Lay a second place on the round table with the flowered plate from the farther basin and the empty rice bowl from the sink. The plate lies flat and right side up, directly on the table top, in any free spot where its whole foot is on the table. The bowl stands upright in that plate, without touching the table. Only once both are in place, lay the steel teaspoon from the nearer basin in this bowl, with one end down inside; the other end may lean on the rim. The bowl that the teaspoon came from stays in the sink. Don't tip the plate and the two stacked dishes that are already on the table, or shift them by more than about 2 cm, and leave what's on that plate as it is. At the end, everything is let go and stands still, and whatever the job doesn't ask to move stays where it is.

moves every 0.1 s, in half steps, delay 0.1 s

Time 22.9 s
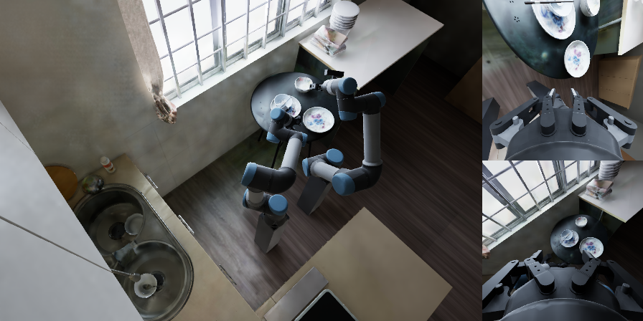C561 R606812537479575563597522506085 L594903539554580527572439533034

L495506497
L495506497
L496504498
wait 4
L491500505499498502500
L468498524498490504500
L429496550497478505500
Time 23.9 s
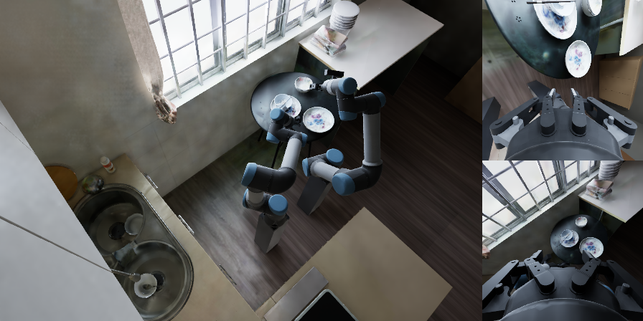C561 R606812537479575563597522506085 L593903539554580527573440534034

L384494577496466507500
L339496592495456511500
L294496601494448513500
L248496599493440514500
L202498585492432516500
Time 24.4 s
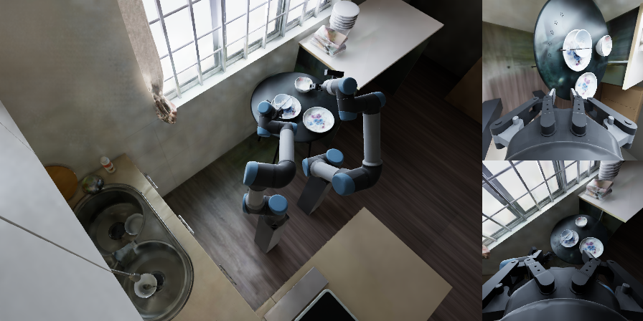C561 R606812537479575563597522506085 L560903556538585537563447557034

L295500548495454511500
L270502527492450512500
L224502504490442511500
L249502503490448511500
L234506469490446511500
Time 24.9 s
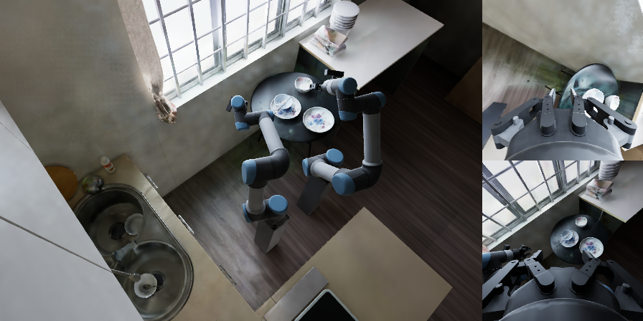C561 R606812537479575563597522506085 L509902565513590543539456581034

L196510430488438512500
L225508433491444509500
L228512395489444508500
L208512347487436509500
L237512359487442509500
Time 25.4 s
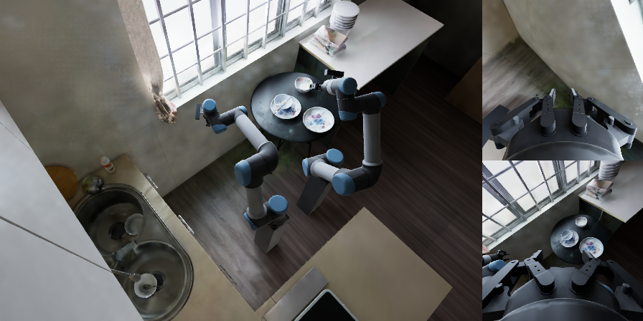C561 R606812537479575563597522506085 L443904549487593534501466594034

L257514329487444509500
L251518281485440508500
L279516302488446505500
L309518281487448505500
L320520246487446505500
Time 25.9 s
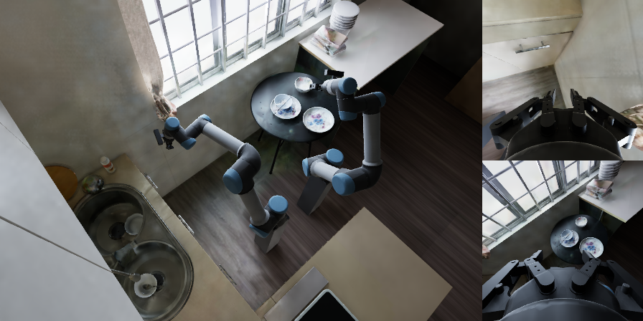C561 R606812537479575563597522506085 L388907506470594514461475588034

L339516271488452505500
L372518272489456504500
L389518255487456503500
L402516282488460501500
L429516300490464502500
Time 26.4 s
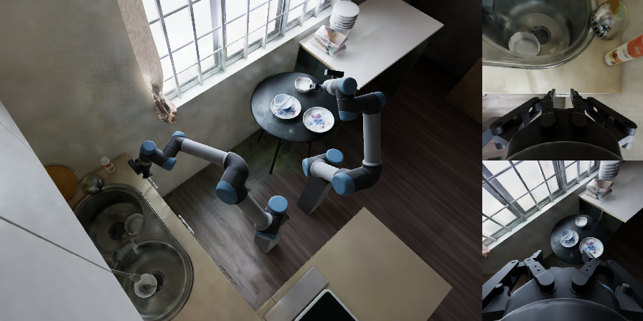C561 R606812537479575563597522506085 L355911451466594492431481570034

L444516305491466500500
L439520258490460502500
L464516319491470500500
L481510390496482500500
L491506451497492501500
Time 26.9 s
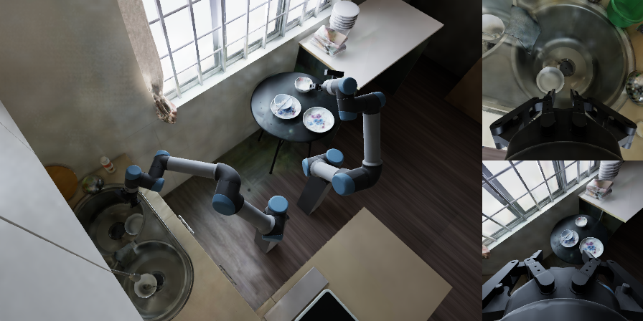C561 R606812537479575563597522506085 L345914409469592477416485552034

L495504487
L498504499
hold
hold
L492508503499502497500
L481528506498508490500
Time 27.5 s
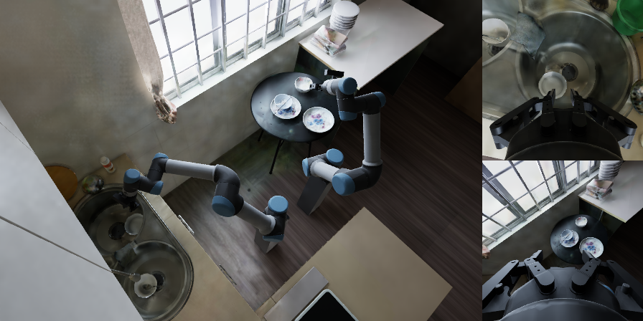C561 R606812537479575563597522506085 L344914406469592476415485550034

L468558511498516481500
L460588514498524472500
L459610515499528466500
L466624514501532462500
L477626511503530463500
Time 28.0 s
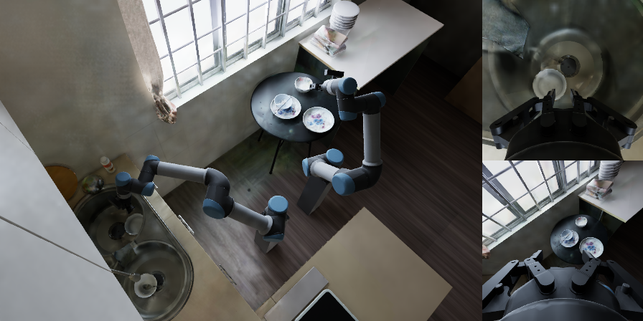C561 R606812537479575563597522506085 L337930408483596479422500563034

L488618507503528468500
L497598505503522475500
L501566503502516483500
L502534501502506492500
L501512498
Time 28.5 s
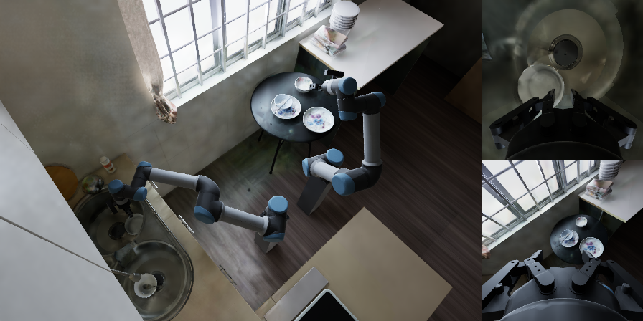C561 R606812537479575563597522506085 L335951410499598482436513576034

L501506498
hold
hold
hold
hold
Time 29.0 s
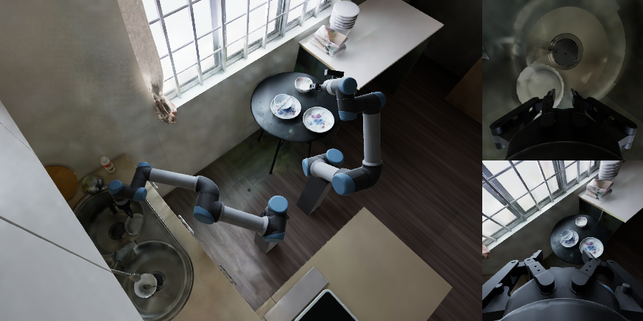C561 R606812537479575563597522506085 L335952410500598482436514576034

L500522496498502499500
L499562488494502499500
L500578487492504498500
L500548491
L499512497
hold
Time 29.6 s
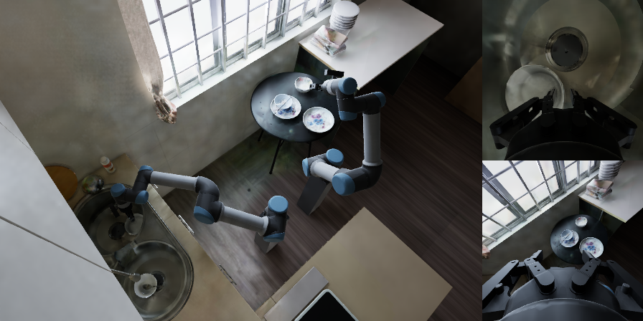C561 R606812537479575563597522506085 L335962408500598479438517576034

hold
hold
L501502503500498500466
L501504503500498500466
L501504503500498500467
L501504503500500500482
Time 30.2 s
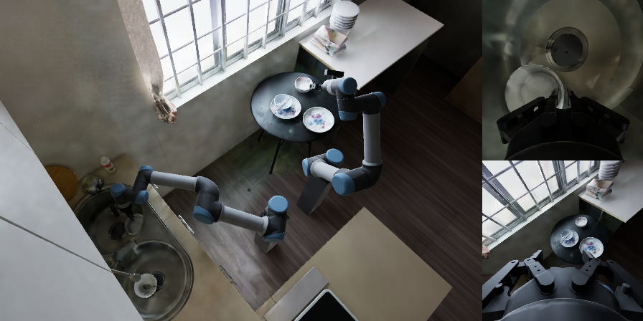C561 R606812537479575563597522506085 L335962408500598479437517576014

L501504503500500500491
L501504503500500500491
L501504503500500500491
L501504503
L498486499
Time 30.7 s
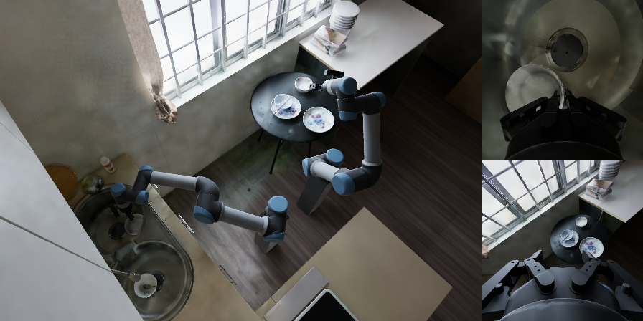C561 R606812537479575563597522506085 L335962408500598479437516576010

L497468496
L489434490500500504491
L485416486500500509494
L477392480501500521494
L472380475501500530494
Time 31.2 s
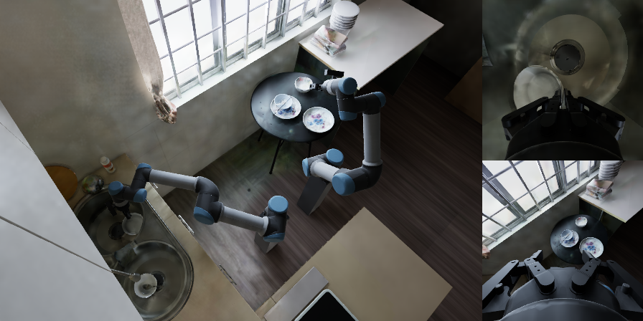C561 R606812537479575563597522506085 L333950406496598479436514576006

L477368480500500536494
L481362488500500536494
L493362501501500534494
L497362510503500535494
L501364516501500534494
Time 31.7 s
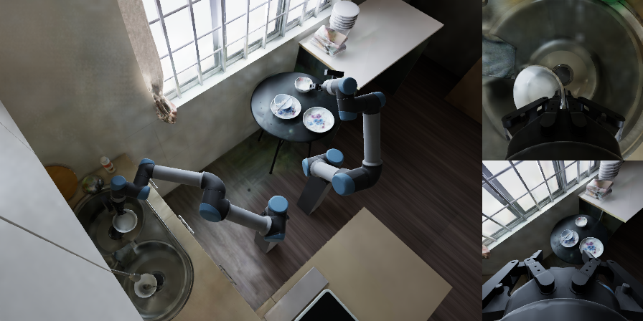C561 R606812537479575563597522506085 L328923404472594479435497576006

L503364517501498534494
L502380514502498528494
L503396513502498523494
L503438508500500513494
L502468505499500506494
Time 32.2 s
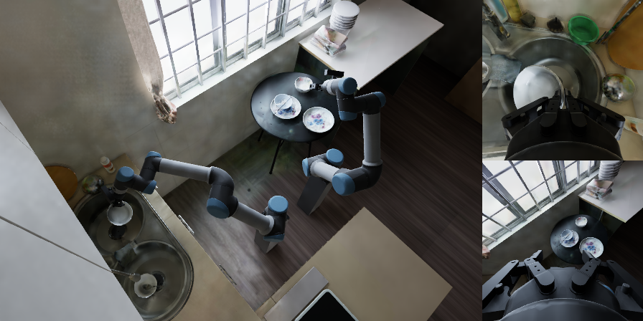C561 R606812537479575563597522506085 L328899406453586480436483575006

L502490501
L501490503
L502494501
L502494501
L500494500
L500494500
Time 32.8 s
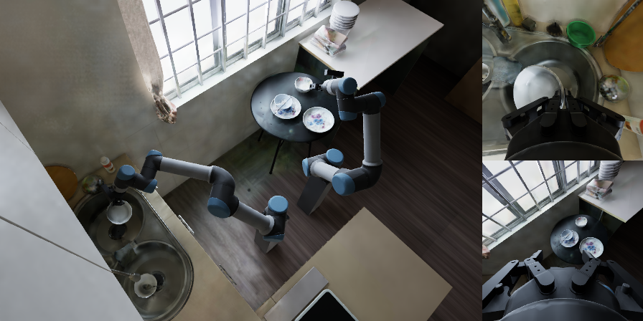C561 R606812537479575563597522506085 L329897407452585480437482575006

L500496500
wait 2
L504496511500504500494
L514492540498512499494
L527486585496524496494
L546480632492538494494
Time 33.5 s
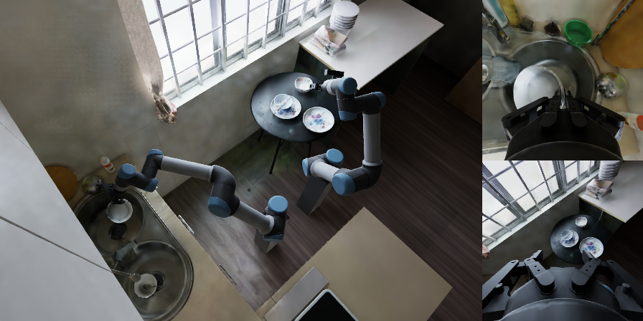C561 R606812537479575563597522506085 L330896411451585481440483578006

L568476670489552490494
L593474700487564489494
L619472719486574488494
L649474732485584490494
L679478733482590491494
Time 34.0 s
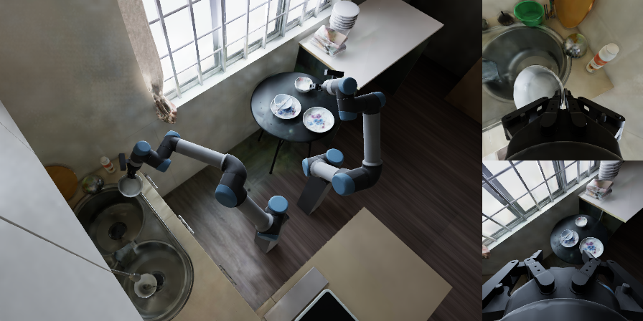C561 R606812537479575563597522506085 L349890452453588495480494598006

L705482726481596493494
L730488712481600493494
L748496689482604496494
L763506663481604497494
L768514635482604500494
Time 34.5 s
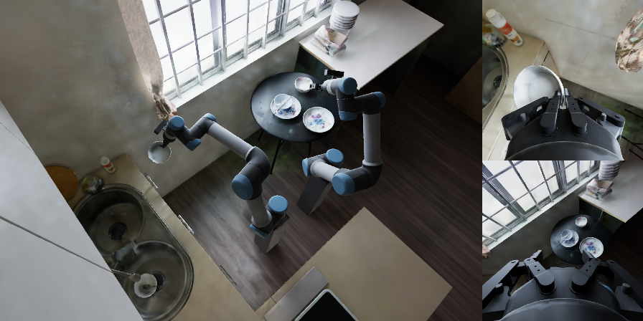C561 R606812537479575563597522506085 L398887499462591516553507584006

L768522603484604501494
L760530575487602500494
L746538548488596501494
L728542526490590502494
L707546506491584505494
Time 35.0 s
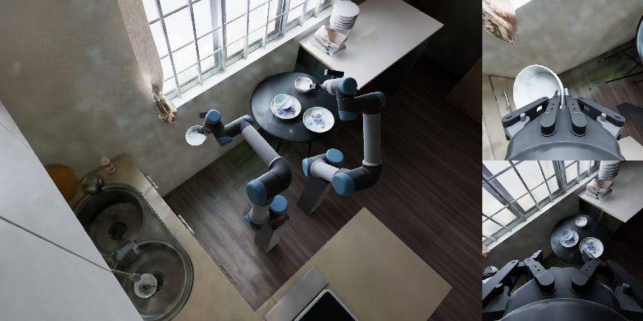C561 R606812537479575563597522506085 L451892518478594528595514527006

L679544495494576504494
L649542487496564504494
L617538484496550503494
L586530484499538502494
L550520489500524500494
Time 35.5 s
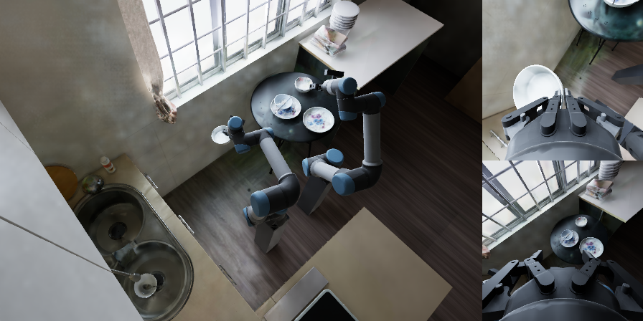C561 R606812537479575563597522506085 L490901517492594532594517472006

L522510495500512500494
L507506499
L502504501
hold
hold
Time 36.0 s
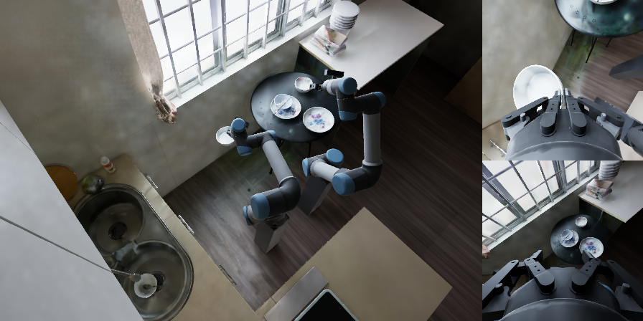C561 R606812537479575563597522506085 L496903516495595532591517462006

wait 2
L505502509500504500494
L522500533497516501494
L549498569496534503494
L580496604498552504494
L613498632498568504494
L644500651500580504494
L679504662499590506494
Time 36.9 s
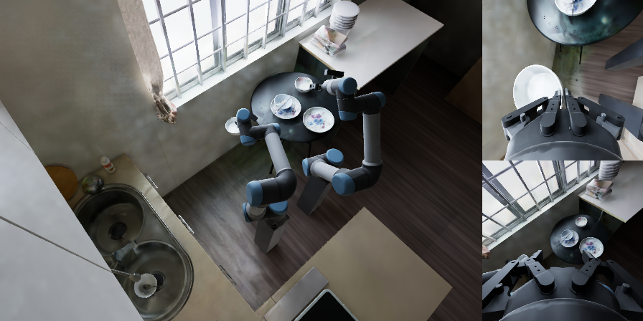C561 R606812537479575563597522506085 L512904535504595531572518433006

L710512662501598507494
L740520652501604507494
L761530636502606505494
L777538612503606504494
L785544587504602502494
